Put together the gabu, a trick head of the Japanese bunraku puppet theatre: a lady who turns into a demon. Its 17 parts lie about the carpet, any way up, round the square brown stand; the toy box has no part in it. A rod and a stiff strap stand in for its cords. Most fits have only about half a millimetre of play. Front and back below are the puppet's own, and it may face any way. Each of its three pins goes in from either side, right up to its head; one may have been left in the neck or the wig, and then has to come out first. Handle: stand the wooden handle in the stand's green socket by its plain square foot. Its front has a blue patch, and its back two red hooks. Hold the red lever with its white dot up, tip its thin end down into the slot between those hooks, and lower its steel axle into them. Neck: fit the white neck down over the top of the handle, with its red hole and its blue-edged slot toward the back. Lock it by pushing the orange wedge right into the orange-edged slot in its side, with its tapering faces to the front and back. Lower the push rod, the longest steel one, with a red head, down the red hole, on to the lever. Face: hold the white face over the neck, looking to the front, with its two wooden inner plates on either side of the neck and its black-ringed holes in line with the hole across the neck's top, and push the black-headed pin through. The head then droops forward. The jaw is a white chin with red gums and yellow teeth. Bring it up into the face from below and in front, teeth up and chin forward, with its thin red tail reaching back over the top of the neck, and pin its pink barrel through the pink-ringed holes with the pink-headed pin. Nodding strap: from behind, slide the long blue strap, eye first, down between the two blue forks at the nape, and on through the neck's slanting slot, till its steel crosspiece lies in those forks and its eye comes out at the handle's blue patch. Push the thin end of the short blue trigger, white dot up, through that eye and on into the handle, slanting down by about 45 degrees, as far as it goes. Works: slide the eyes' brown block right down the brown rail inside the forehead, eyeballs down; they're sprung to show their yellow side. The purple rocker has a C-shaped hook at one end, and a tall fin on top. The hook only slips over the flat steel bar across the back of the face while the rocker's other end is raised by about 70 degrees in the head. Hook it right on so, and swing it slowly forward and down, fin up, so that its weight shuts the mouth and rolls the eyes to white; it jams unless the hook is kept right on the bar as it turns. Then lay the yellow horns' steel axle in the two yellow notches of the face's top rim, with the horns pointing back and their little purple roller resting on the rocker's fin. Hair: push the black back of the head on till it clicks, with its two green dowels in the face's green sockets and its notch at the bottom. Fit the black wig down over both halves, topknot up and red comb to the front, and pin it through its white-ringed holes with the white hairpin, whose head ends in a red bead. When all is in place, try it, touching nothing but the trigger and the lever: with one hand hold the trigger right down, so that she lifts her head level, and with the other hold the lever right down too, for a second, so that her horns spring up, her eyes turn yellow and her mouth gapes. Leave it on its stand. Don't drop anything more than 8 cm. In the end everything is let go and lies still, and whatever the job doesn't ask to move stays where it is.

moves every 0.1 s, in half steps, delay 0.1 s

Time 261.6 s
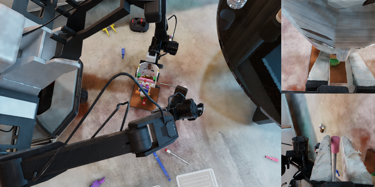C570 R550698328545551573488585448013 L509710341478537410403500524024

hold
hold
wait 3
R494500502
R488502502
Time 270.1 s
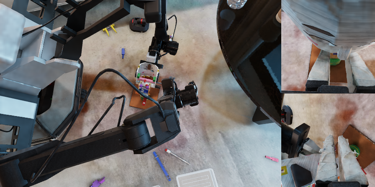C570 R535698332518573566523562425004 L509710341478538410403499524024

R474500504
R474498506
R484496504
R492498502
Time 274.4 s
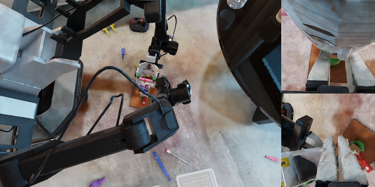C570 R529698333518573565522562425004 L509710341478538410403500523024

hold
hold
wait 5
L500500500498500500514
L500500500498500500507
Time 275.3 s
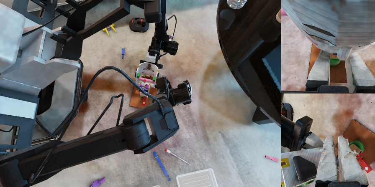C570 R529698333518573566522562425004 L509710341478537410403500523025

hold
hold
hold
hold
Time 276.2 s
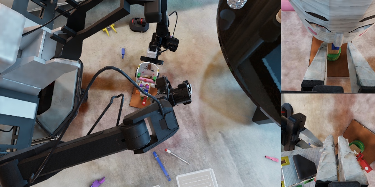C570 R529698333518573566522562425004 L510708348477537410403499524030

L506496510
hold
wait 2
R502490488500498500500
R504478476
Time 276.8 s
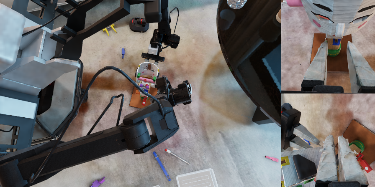C570 R529698333517573566522562425004 L511708349478537410403499523030

R505500442488516510523
R505522414478532518523
R489556394468544526512
R477574388462552530500
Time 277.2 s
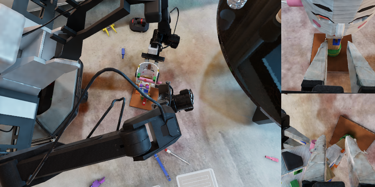C570 R530701318520583552499554416026 L511708349478537410403499523030

R473574386462554526500
R473568386464556522500
R471560382464558518500
R471552378464558516500
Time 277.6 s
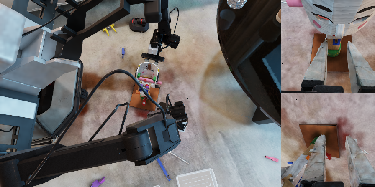C570 R526715295520596520455528415026 L511708349478537410403499523030

R469544376464560512500
R467538372462560510500
R469538382466554506500
R473540392470548502500
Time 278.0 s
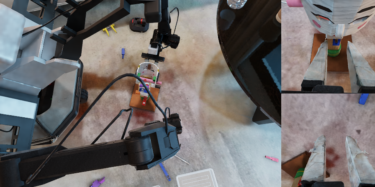C570 R521723270516598489421506439026 L511707349478537410403499523030

R483550432484526502500
R496558468496506502500
R502544490
R504528494
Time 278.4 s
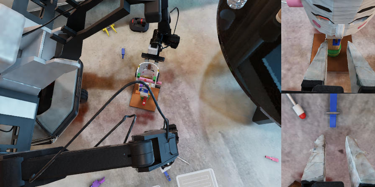C570 R518733261511597480414500449026 L511707349478537410403499523030

R504516498
R506508498
R506502500
R504500500
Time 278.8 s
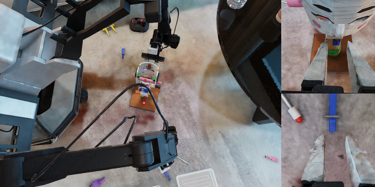C570 R518735260512597480414500449026 L511707349478537410403499523030

hold
hold
hold
hold
hold
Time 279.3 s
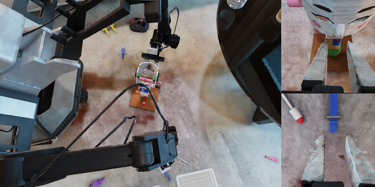C570 R518735260512597480414500449026 L511707349478537410403499523030

hold
R502514498
R504528494502500502500
R504540492
R502544488
R500536492
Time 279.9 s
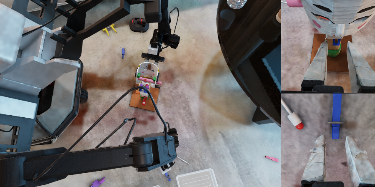C570 R520742259512597481414501449026 L511707349478537410403499523030

R500524494
R502512498
R502506498
R500504500500500500474
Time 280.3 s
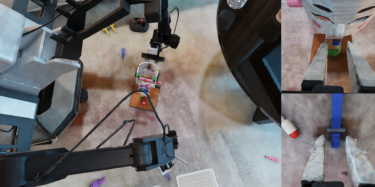C570 R520745258512597481414501449026 L511707349478537410403499523030

R498502500500500500474
R498500500500500500488
R498500500500500502490
R500500500500500500490
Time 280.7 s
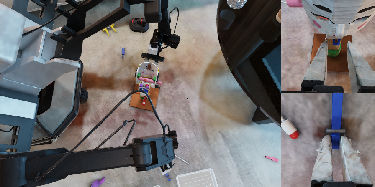C570 R520745258512597481414501449011 L511707349478537410403499523030

R500500500500500500490
hold
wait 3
R500484500 L504490512500500494487
R498470500 L506480524500502488487
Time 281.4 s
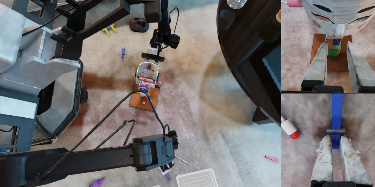C570 R520745258512597481414500449011 L511707349478537410403501524025

R494440512504486506490 L511450546498504474493
R494418526512472510490 L513428564500506462500
R491398548520456512490 L499400552499514448500
R483390560526444512490 L482384530495522438500
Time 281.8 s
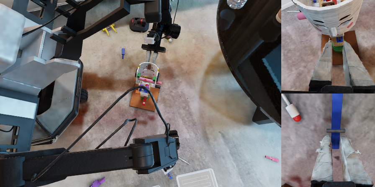C570 R518732262508599489426499433011 L512694359483540410409529530018

R477384568530440510490 L462392478491530442500
R477382566530440506490 L451408439489536446500
R473380568530440500490 L453422399485536454500
R467380568532440498490 L459434382486532460500
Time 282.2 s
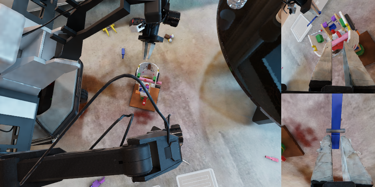C570 R513710275503599513462513408011 L505675349479542412437563545018

R455380567534440496490 L467440372484528464500
R451380563534442492490 L471442368482522472500
R441384561536444490490 L475450376484516478500
R433388559538444490490 L479456386486512482500
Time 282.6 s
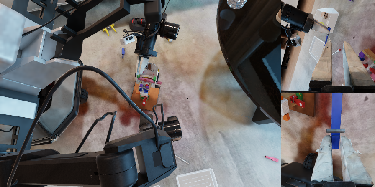C570 R505690286498594533500533406011 L499665328474538412458578546018

R431402549534450492490 L479482412492506490500
R432414541530456492491 L483502432496502496500
R442436529524466494490 L486514460
R452452521520474498490 L492512474
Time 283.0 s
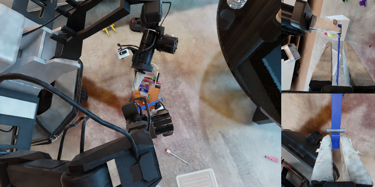C570 R491671295489584553537553423011 L495662311472535411465583544018

R468470514512484498490 L496508486
R478482510508490500490 L500504490
R486488506504494500490 L500504494
R490492504502496500490 L502502496
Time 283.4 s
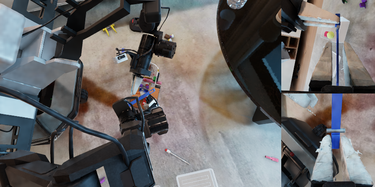C570 R487667297485581557543557430011 L494663309472535411465583544018

R494492504
R496496502
R498496502
R498496502
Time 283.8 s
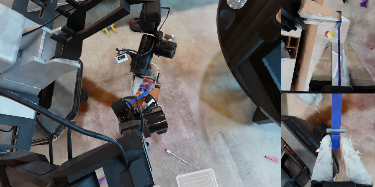C570 R486666297484581557543558431011 L495663309472535411465583544018

R498496502
hold
hold
hold
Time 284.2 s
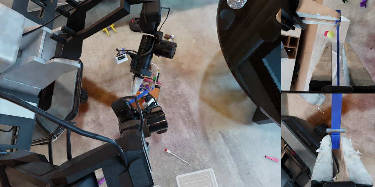C570 R486666298484580557544558431011 L495663309472536411465583544018

hold
L496508488
L492514478500498502500
L486518466
L484518462500500502500
L488512468
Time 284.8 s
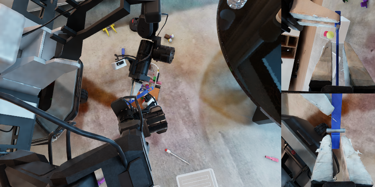C570 R486666298484580557544558431011 L493666303473536411464582544018

L492508478
L498504488
L500502492
L500502496498498500482
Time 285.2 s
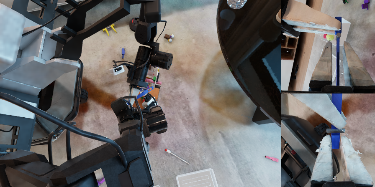C570 R486666298484580557544558431012 L492667300473535411464582544018

L498502500500500500482
L498500502500500500494
hold
hold
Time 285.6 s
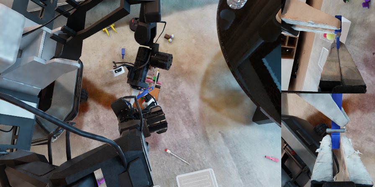C570 R486666298484580557544558431011 L492668299474536410464582543003

hold
hold
hold
hold
hold
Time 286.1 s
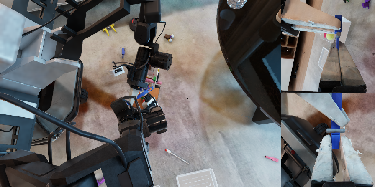C570 R486666298484580557544558431011 L492668299474536410464582543003

R502500500500500500516
R502500500500500500516
R502500500500500500512
hold
hold
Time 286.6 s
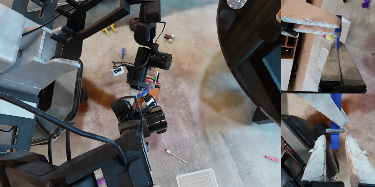C570 R486666298484580557544558431026 L492668299474536410463582543003

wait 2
R502488490
R506476482
R518452468502502496500
R526434458502504494500
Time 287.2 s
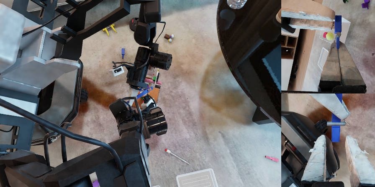C570 R485662294482580557544559432026 L492668299474536410463582543003

R546440491512526486500 L512496508500494506498
R564454531526546476500 L522492516500490512498
R559462545532546474500 L548484537500478526498
R543464546532540476500 L567476555498470536498
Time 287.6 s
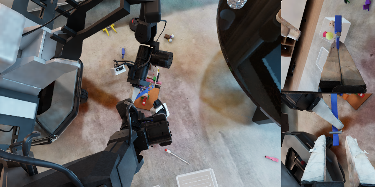C570 R497651297509572569534563430026 L495666302476532408450577540003

R540458540532538478500 L583466575498464544498
R536454534532538480500 L589460583497460550498
R532454528530536482500 L581458579497464546498
R526454526530530484500 L569458571494470542498
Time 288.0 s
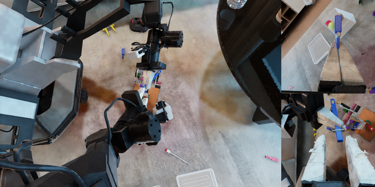C570 R507641304540551576526574437026 L511658317490523403418553521003

R524480532520518490500 L549466551494478532498
R526500540510510496500 L536476536496484522498
R520512536 L522484520498490514498
R516508526502500498500 L516490514500494508498
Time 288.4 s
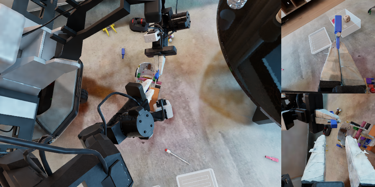C570 R511640310548543576523578442026 L519652324498519402407536509003

R512504514 L508494508500496506498
R510500510 L508496506
R506498506 L504498504
R504498504 L504500504
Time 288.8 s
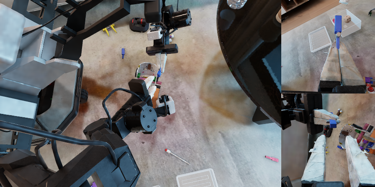C570 R512641312549542577523578442026 L519651325498519402406534508003

L502498502
hold
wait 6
R504506512
R510512522498498498500
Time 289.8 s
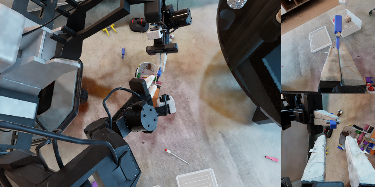C570 R513640312550542576523578442026 L519651325498519402406534508003

R514518532
R518520536
R512518528
R506514520
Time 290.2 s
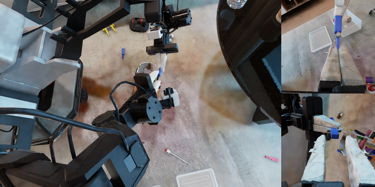C570 R516644319549542576525578442026 L519651325499519402406534508003

R504508510
R504504506
R500504504500500500474
R498502502500500500474
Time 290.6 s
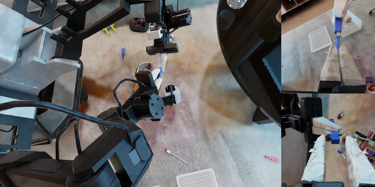C570 R517645320549541576525578442012 L519651325499519402406534508003

R496502500500500502489
R498500500500500502490
R498500500500500500490
R498500500500500500490
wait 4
L500500500498500500515
L500500500498500500515
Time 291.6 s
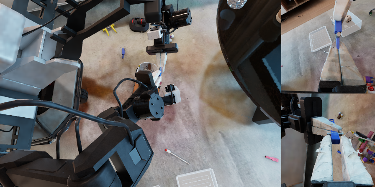C570 R517644320550541576525578442011 L520651325499518402406534507006

L500502500500500500510
hold
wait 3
L500498512
L498496524
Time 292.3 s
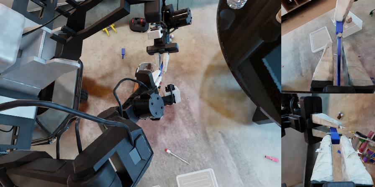C570 R517644320550541576525578442011 L520651326499518402406534507016

L498492540
L501488552
R498504496494494494490 L503492546
R494506492488490490490 L502494534
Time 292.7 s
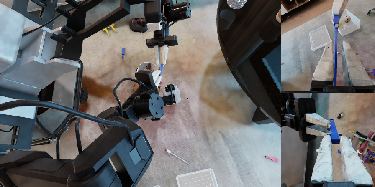C570 R517645320549542576527576441011 L520649334499518402406533507016

R482514484474480484490 L500496516
R476514476464470476490 L498500506
R470516468460462472490
R466516464458458468490
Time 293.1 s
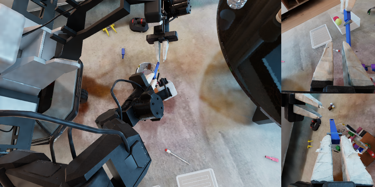C570 R511648317540552576552555435011 L519649336499518402406533507016

R464516462458454468490
R462516462460452470490
R466516462464450470490
R466514464464448470490
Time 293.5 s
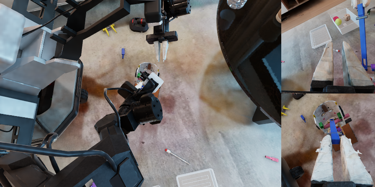C570 R502652310527565571584520450011 L519649336499518402406533507016

R474518472470454476490
R480518480476458480490
R492528496484474488490
R498538510492488498491
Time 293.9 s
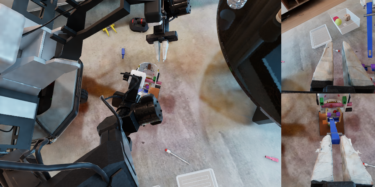C570 R498655307518574565597499474011 L519649336499518402406533507016

R502538514
R504532510
R506518506
R506510502
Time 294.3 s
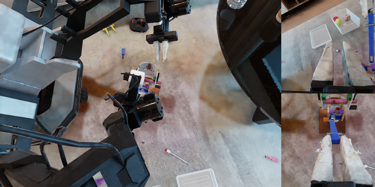C570 R498662309516575564597499477011 L519649336499518402406533507016

R504504500
R504502500
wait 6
R502506500502500498490
R502510502502498498490
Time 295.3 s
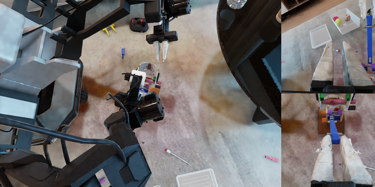C570 R499662309517575564597498476011 L519649336499518402406533507016

R500516502
R498518504
R498514504
R498510504
